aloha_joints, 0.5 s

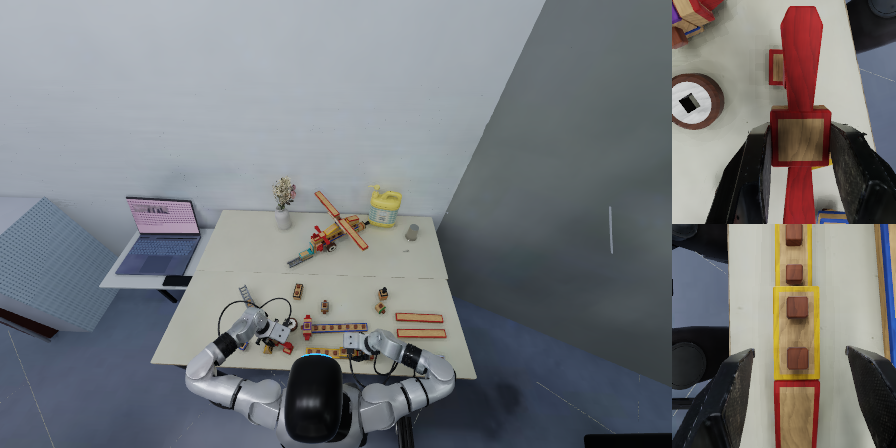R joints -51 -80 55 -42 46 44 37, 189 -93 75, 2 50 -87, 100 -2 1, 51. L joints -62 90 -61 -21 -20 14 -74, 210 188 94, -11 -24 -96, -95 31 4, 31. Camera -57 -44 1066, 65 2 -76, 3 -100 -1
[-1.079, 1.573, -1.072, -0.375, -0.353, 0.244, -1.298, 0.37, -0.898, -1.399, 0.959, -0.730, 0.803, 0.774, 0.641, 0.62]

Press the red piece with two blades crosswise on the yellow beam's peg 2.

[-1.167, 1.335, -1.070, -0.396, -0.206, 0.094, -1.435, 0.00, -0.898, -1.399, 0.959, -0.730, 0.803, 0.774, 0.641, 0.63]
